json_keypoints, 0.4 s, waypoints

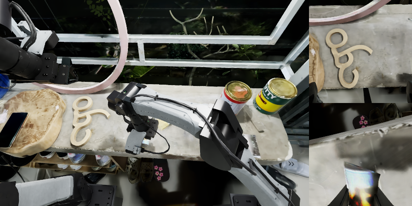R 215 100 50, -6 -11 -99, 23 97 -12, 24. L 271 339 317, 46 -2 -89, -2 -100 1, 98. Camera -17 33 629, 56 7 -83, 6 -100 -4
{"right": {"points": [222.2, 113.1, 168.8, 209.8, 78.3, 52.5, 220.0, 120.9, 47.0]}, "left": {"points": [216.5, 341.1, 424.0, 270.3, 280.1, 317.8, 272.3, 398.3, 316.7]}}

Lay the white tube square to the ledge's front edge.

{"right": {"points": [218.9, 113.2, 155.0, 216.6, 92.3, 36.4, 216.6, 112.2, 34.6]}, "left": {"points": [216.5, 341.1, 424.1, 270.3, 280.1, 317.9, 272.4, 398.3, 316.8]}}
